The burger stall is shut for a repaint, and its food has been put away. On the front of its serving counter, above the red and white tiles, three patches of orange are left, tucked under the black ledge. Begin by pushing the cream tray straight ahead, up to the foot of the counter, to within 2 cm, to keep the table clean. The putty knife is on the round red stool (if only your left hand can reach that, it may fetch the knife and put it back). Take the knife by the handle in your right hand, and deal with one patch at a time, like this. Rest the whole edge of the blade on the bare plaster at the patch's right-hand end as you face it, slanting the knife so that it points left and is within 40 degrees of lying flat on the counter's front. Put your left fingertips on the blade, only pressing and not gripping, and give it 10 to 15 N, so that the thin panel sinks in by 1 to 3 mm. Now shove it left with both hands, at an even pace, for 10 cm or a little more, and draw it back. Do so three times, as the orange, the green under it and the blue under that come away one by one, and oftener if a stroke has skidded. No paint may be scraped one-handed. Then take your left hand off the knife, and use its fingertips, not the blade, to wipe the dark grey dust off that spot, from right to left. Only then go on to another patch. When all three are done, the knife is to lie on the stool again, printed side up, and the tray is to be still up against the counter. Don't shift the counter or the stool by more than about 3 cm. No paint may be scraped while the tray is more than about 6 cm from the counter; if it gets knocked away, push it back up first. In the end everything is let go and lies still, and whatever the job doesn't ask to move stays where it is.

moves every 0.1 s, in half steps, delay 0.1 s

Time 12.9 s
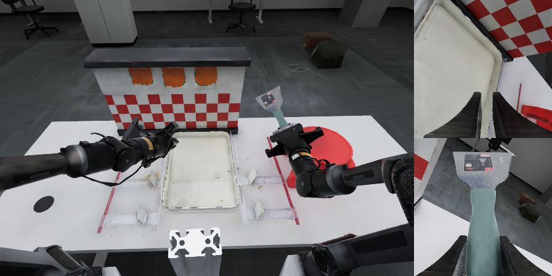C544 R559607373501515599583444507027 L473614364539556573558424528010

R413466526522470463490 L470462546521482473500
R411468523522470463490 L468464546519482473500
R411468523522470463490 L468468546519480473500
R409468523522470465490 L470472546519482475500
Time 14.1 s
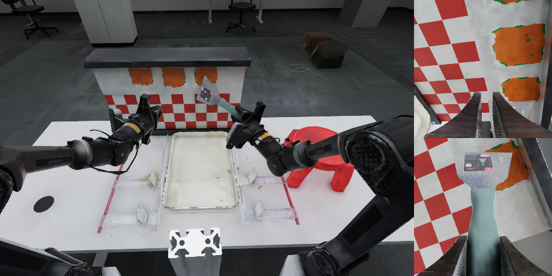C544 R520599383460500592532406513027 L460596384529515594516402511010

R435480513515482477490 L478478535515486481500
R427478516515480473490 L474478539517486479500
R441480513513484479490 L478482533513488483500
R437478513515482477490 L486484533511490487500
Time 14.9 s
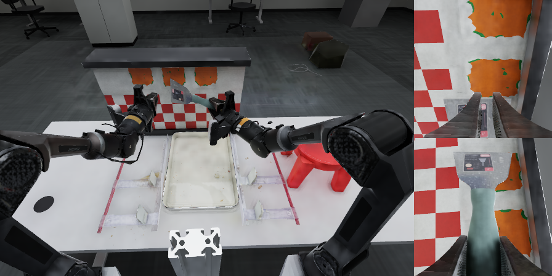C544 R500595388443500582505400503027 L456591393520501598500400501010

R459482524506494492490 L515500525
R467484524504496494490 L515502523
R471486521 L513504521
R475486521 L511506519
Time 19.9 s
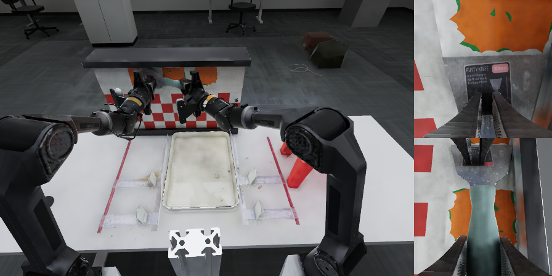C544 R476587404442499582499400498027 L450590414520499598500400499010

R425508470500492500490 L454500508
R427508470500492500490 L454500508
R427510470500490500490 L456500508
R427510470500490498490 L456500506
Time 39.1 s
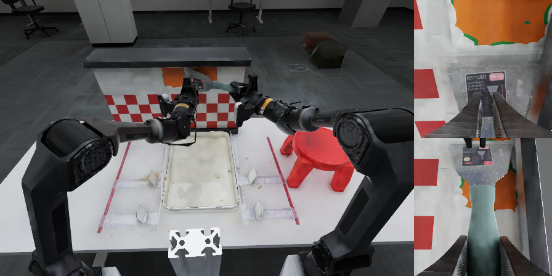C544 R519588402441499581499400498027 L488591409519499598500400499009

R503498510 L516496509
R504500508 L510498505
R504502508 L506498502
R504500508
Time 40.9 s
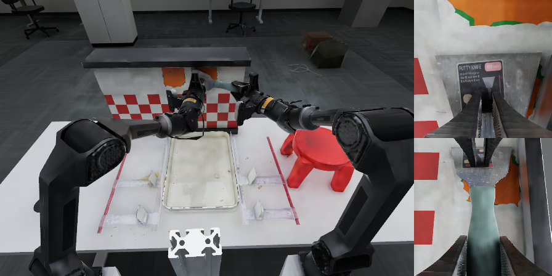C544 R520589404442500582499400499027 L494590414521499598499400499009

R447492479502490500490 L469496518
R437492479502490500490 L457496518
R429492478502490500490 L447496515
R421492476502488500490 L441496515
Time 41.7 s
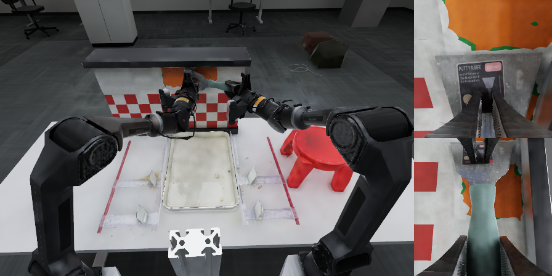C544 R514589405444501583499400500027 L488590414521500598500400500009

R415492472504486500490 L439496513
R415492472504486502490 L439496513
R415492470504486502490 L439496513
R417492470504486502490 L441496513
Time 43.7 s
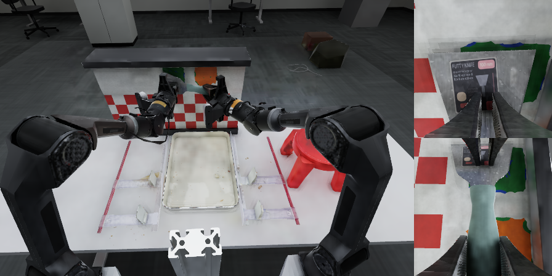C544 R497591403441502581498400500027 L471591411520501598500400501009

R577484488506496502490 L574492502
R581486488 L576496504
R581486490 L576496506
R563488489 L558498505
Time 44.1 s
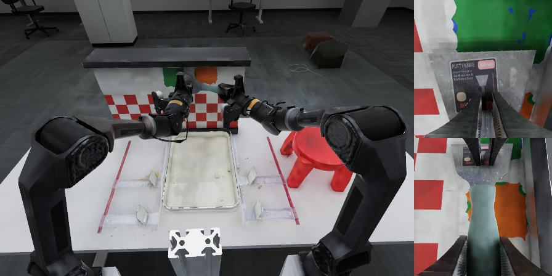C544 R511591403441501581498400499027 L485591412520500598500400500009

R536488492 L532498506
R516488495502498502490 L510498509
R501488490 L501496518
R493486486504496502490 L501494526
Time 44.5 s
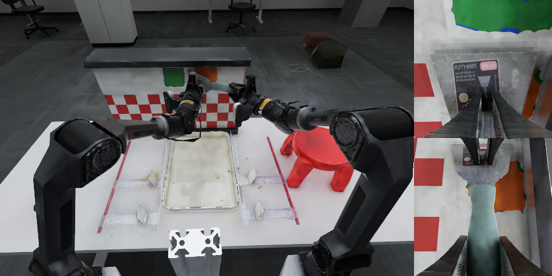C544 R518590404441501581498400500027 L492591413520500598500400500009

R485486483504494500490 L499496524
R477486481504494500490 L493496522
R463484478504492500490 L481494519
R451484475504490500490 L473494517
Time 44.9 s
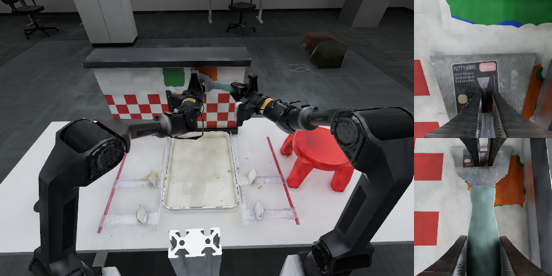C544 R520590404442501582498400500027 L494591414521500598499400500009

R441484475504490502490 L461494516
R429484474504488502490 L451496516
R421484474504488502490 L441496515
R415484474504486502490 L437496515
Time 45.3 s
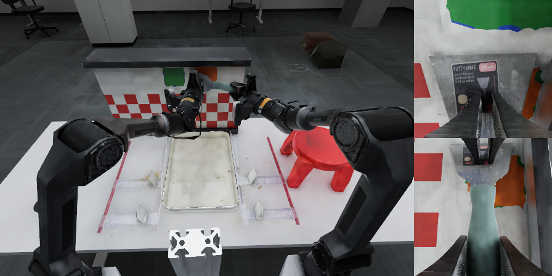C544 R518590405444501583498400500027 L492590414521500598500400500009

R415484472506486502490 L437496515
R415486472506486502490 L437496515
R415486472506486502490 L439496515
R417486472506486502490 L439496513
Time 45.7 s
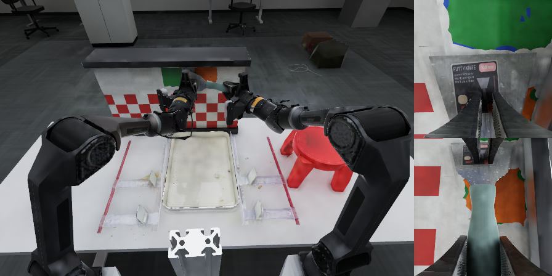C544 R513590405444502583498400501027 L486590414521500598500400500009

R417486472506486502490 L439496513
R417486470506486502490 L439496513
R417486470506486502490 L441496513
R417486470506486502490 L441496513
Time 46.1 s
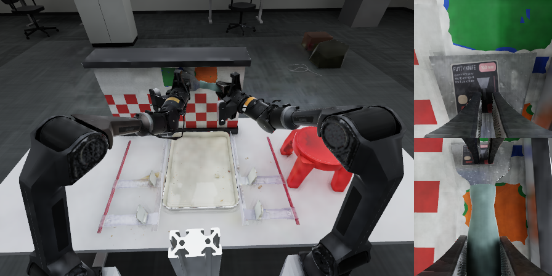C544 R507590405444502583498400501027 L480590414521500598500400500009

R417486470506486502490 L441496511
R417486470506486502490 L441496511
R417486470506486502490 L441496511
R420486468506486502490 L443496511
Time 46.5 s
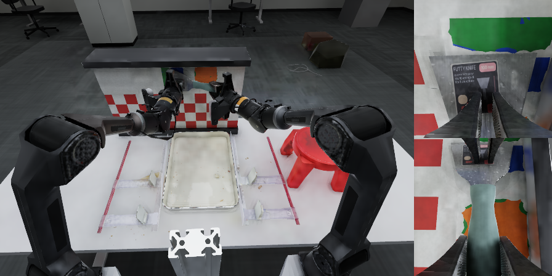C544 R501590405444502583498400501027 L474590415521500598500400500009

R420486468506486502490 L443496511
R422486468506488502490 L445496511
R427488470506488502490 L446496505
R433490471506490502490 L446498499
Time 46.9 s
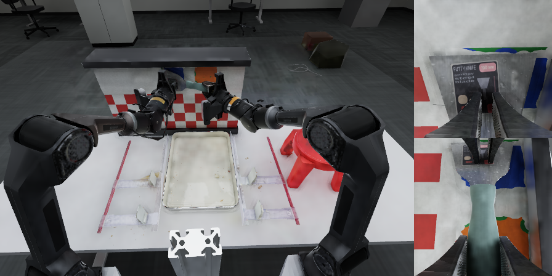C544 R495590405443502582498400501027 L468590415521500598500400501009

R455492472506492502490 L461500488
R471492474506494500490 L471502480
R507490476506494500490 L509500482
R545490478506494500490 L547496484
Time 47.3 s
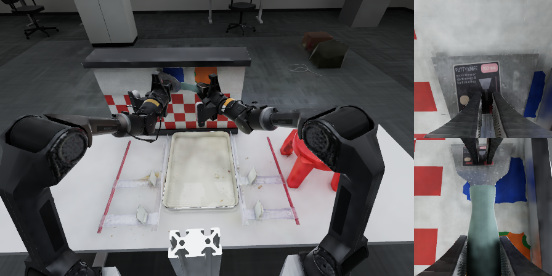C544 R491590404442501581498400500027 L464592413520501598500400501009

R553488481506496502490 L555490489
R565486485506496502490 L564488495
R567486487504496502490 L564490501
R567486489 L562494501
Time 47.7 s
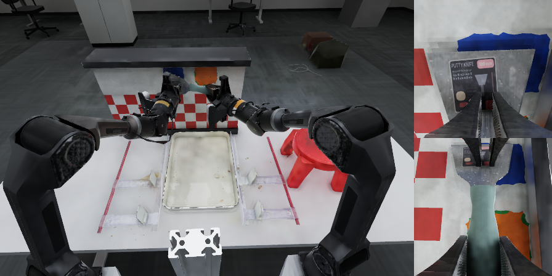C544 R500591402441501581498400500027 L474591411520500598500400500009

R551486489 L548496500
R541486488504496502490 L536496500
R533488488504496502490 L528496499
R529488487 L524496497
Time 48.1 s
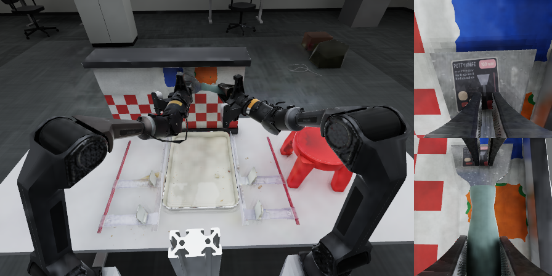C544 R510590403441501581498400500027 L484591411520501598500400501009

R523488489 L520496497
R519488489 L516496497
R517488489 L512494499
R515490489 L510494499
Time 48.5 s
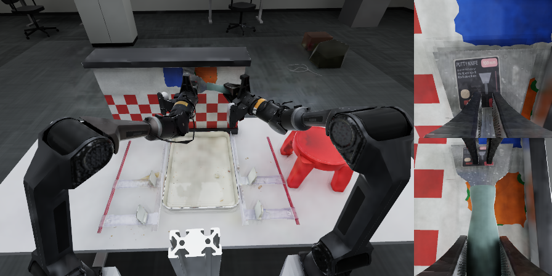C544 R514590403441501580498400500027 L488591411520501598500400501009

R515490489 L510494499
R515490489 L510496499
R509488488 L506496500
R503488488 L500496500
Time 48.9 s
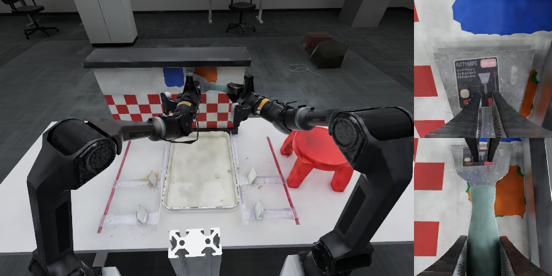C544 R517590403441501580498400499027 L490591410520500598500400501009

R499490488 L496496502
R497490488 L496494502
R499490488 L496494502
R499490490 L496494502
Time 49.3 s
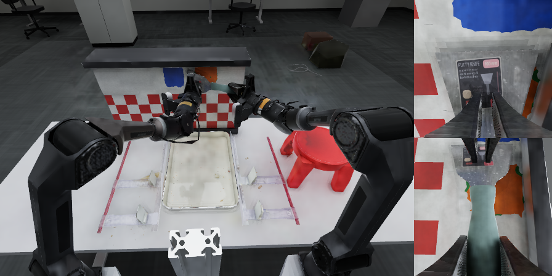C544 R517590403440500580498400499027 L491591410520500598500400500009

R498494494 L496496500
hold
hold
hold
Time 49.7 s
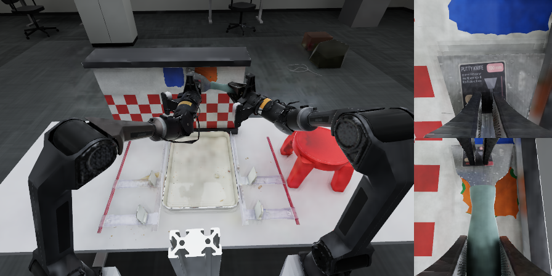C544 R517589402440499580499400498027 L490590410519499598500400499009

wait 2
R504500504 L503502510
R510500507500502500490 L507500522
R504500504 L508500530
R494498498500498500490 L508500532
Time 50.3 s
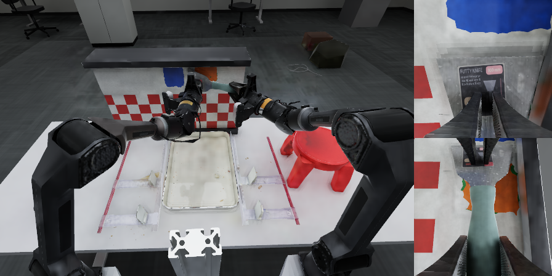C544 R519589402441499580499400498027 L491590412519498598500400498009

R484498495 L503498528
R478496493500494500490 L497498522
R464494490502492498490 L487496517
R453492488504492496490 L477494517
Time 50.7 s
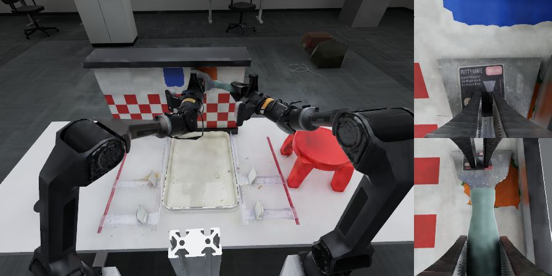C544 R520589403442500581501400500027 L493590414519499598499400499009

R443492487506492496490 L467496516
R433492487504492496490 L457496516
R425492484504490496490 L447496513
R419492484504488498490 L443496513
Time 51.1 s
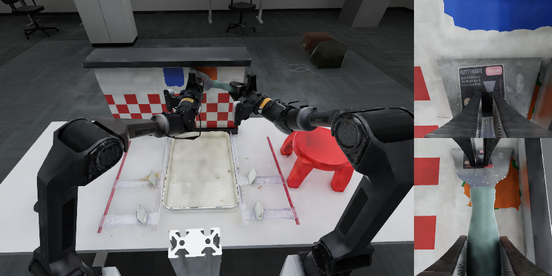C544 R518589403443500582500400501027 L491590414521499598500400499009

R417492484506486498490 L443496515
R419494484506488500490 L443496515
R419494484506488500490 L443496513
R419494482506488498490 L445496513
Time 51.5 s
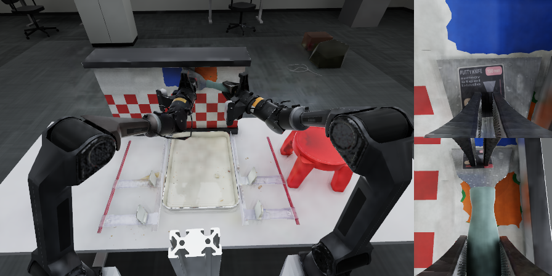C544 R512589403443501582500400500027 L485590415520499598500400499009

R419494482506488498490 L445496513
R421494482504488498490 L445496513
R421494482506488498490 L445496511
R421494482506488498490 L445496511
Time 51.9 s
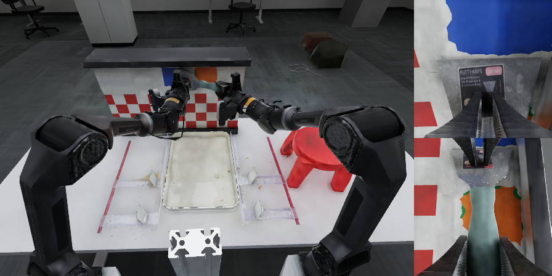C544 R506589403443501582500400500027 L480590415520499598500400499009

R421494482504488498490 L445496511
R421494482504488498490 L445496511
R421494482504488498490 L447496511
R421494482506490500490 L447496511
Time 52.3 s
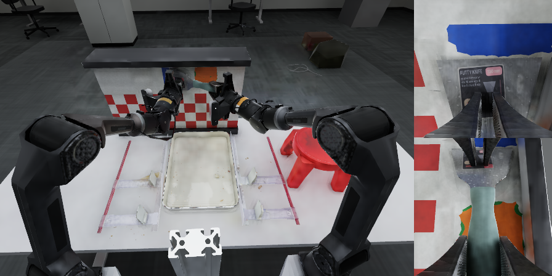C544 R501589403443501582499400500027 L474590415520499598499400499009

R421496480506490500490 L447496511
R421496480506490498490 L447494509
R429494482506490498490 L452496504
R437496485504492498490 L452498500
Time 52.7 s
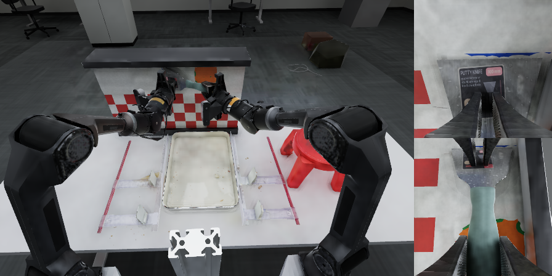C544 R494589403443500582500400500027 L467590415520500598500400500009

R457498484504494498490 L465500482
R469500482504496498490 L472500465
R507500484504496498490 L492498460502500502500
R547500488 L510492460504504506500
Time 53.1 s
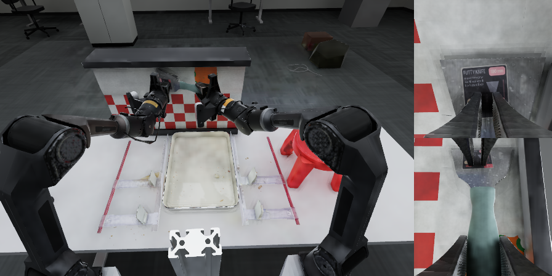C544 R490589401441500581499400499027 L463592412519500598500400500009

R577500492 L522484467506504506500
R586496494 L528482471506506508500
R576496494 L525484475504506508500
R575496492 L523486481504504506500
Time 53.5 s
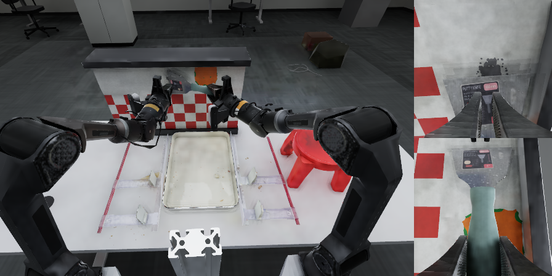C544 R502589400441500581499400499027 L466591407522499597504400498009

R577498490 L525488483504504506500
R575498490 L525490485504504506500
R577500492 L524486491504504508500
R581500492500498498490 L524484495504504508500
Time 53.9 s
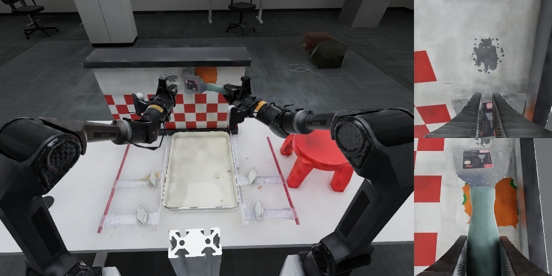C544 R515589399441499581499400498027 L471590405525499597508400497009

R569500492 L522484499504504506500
R569500492 L524484505504504506500
R567502491 L526488509502504506500
R564502493 L525494511502504506500
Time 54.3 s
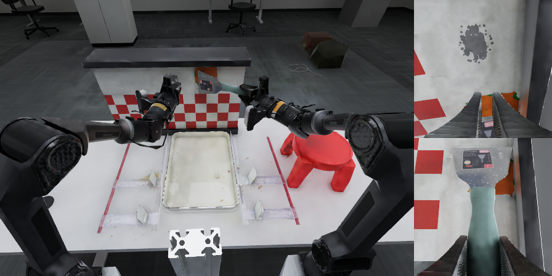C544 R528589398441499580499400498027 L475588405527497596512401493009

R542502494 L518502507
R532502496 L514504509498502504500
R530502496 L514504509498502504500
R532502496 L514502509500502504500
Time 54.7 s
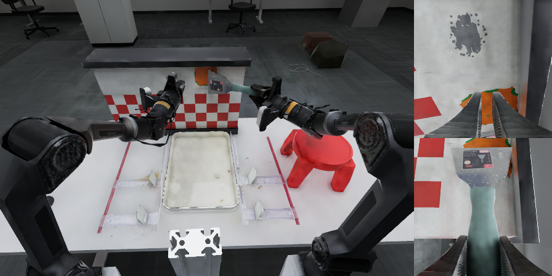C544 R536588397440499580499400498027 L477587406529496596514401492009

R528504497 L512502509
R522504497 L510502507498502504500
R520504499 L508500506
R520504499 L510500505
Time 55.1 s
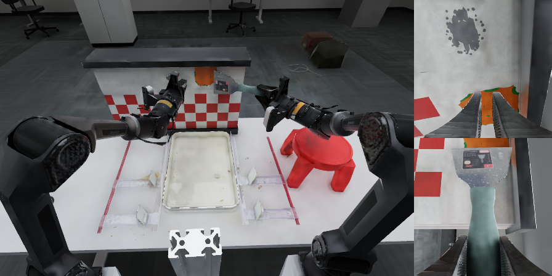C544 R540588396440499580499400498027 L479587408529496595515401492009

R520504499 L510502507500502502500
R518504501 L510504507
R512504501 L506504504
R508502502 L504500502
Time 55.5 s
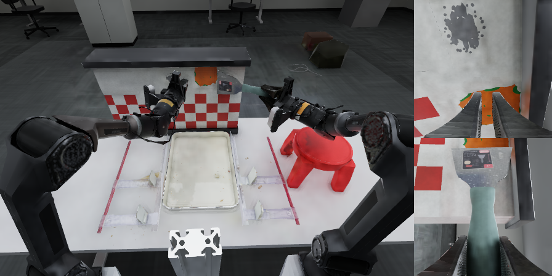C544 R543588396440499580499400498027 L480587408530497595516402492009

R504504502 L504498500
R502502502 L504498500
R502502504 L504498500
R502502504
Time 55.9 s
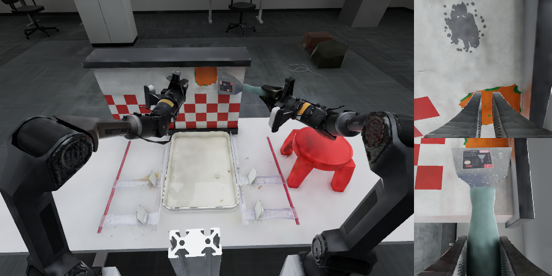C544 R544588396440499580499400498027 L480587409530497595515402492009

R502502504
R502502502
R502502502
R502502502
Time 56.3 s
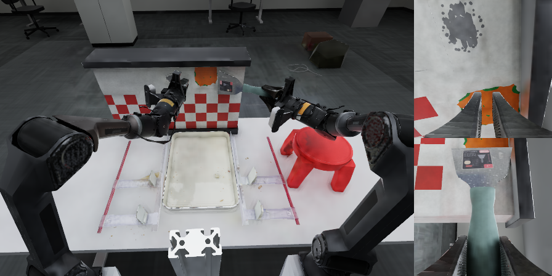C544 R544588396440499580500400498027 L480587409530496595515402491009

hold
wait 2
L500500504502504506500
L500500508503508510500
L499498518507514520500
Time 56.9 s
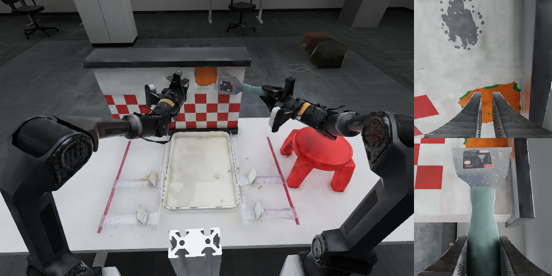C544 R544588396440499580500400498027 L481587408532497595517402491009

L493498528511518527500
L490500534512520533500
L492500534512522535500
L492502534510520531500
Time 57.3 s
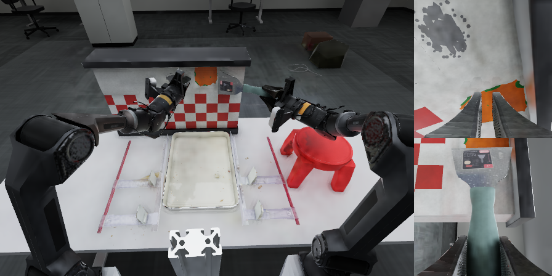C544 R544588396440499580500400498027 L482587413543497590531407482009

L490502536509516524500
L478502533505510514500
L468502530502504506500
L451502521
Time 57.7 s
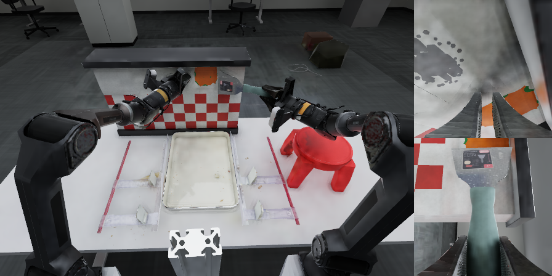C544 R544588396440499580500400498027 L482587417553499585542413473009

L435502521
L417500520498494496500
L401502521496490496500
L395502519496488496500
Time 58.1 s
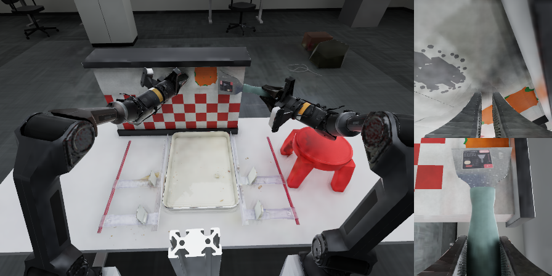C544 R544588396440499580500400498027 L479587417557499582542415469009

L391502518494486496500
L389502516494486496500
L387502516494486496500
L396502499494486494500
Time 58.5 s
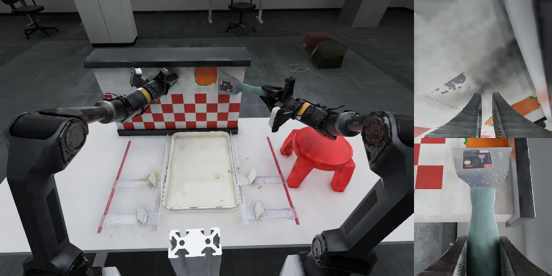C544 R544588396440499580500400498027 L469587417558499581542415469009

L407504481494484494500
R502500502 L442504465493482490500
R502500504 L487496447495486486500
R504500506 L534488454497486480500
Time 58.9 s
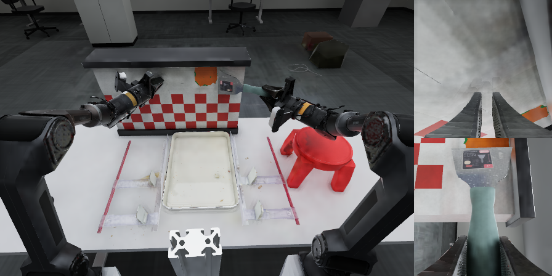C544 R544588396440499580499400498027 L458589414552501586542413475009

R504500508 L564486465497486476500
R504500506 L549490480497488482500
R504500506 L547496484493486482500
R504500506 L553498485491482478500
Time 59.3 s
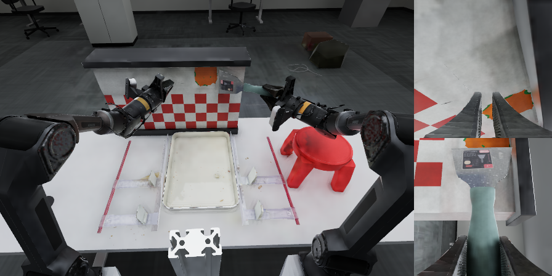C544 R545588397440499580499400498027 L468588409547498588535409479009

R502500504 L539498486493486482500
R504500506 L545498484493486482500
R504500508 L551500487493484480500
R504500506 L537500490493486484500
